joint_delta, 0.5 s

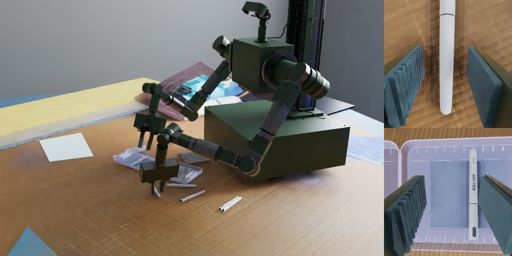R joints 129 -84 -107 -91 26 103 -13, 517 -165 96, 33 26 -91, 62 -78 0, 43. L joints -125 -81 140 -83 -45 83 39, 543 138 23, 2 -37 -93, -100 -5 0, 34. Camera 943 1680 876, -32 -88 -34, -94 34 0

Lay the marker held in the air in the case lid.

R500500500500500500500499 L502499501508502494507501
